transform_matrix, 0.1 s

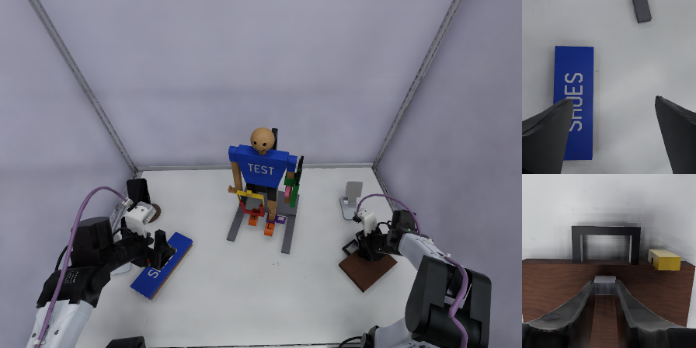R 306 -374 42, 50 32 -81, 53 -85 -1, 20. L 253 259 214, 74 -40 -55, -43 -90 8, 77. Camera -79 -18 836, 69 -1 -72, -2 -100 0
right matrix: 0.684 0.531 0.500 0.306 0.425 -0.847 0.318 -0.374 0.592 -0.006 -0.806 0.042; gripper: 0.020
left matrix: 0.524 -0.428 0.736 0.253 -0.177 -0.900 -0.398 0.259 0.833 0.078 -0.548 0.214; gripper: 0.077

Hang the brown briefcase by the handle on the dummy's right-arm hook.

right matrix: 0.681 0.534 0.501 0.306 0.426 -0.846 0.322 -0.373 0.596 -0.006 -0.803 0.069; gripper: 0.009
left matrix: 0.501 -0.575 0.647 0.250 -0.095 -0.779 -0.619 0.219 0.860 0.249 -0.445 0.248
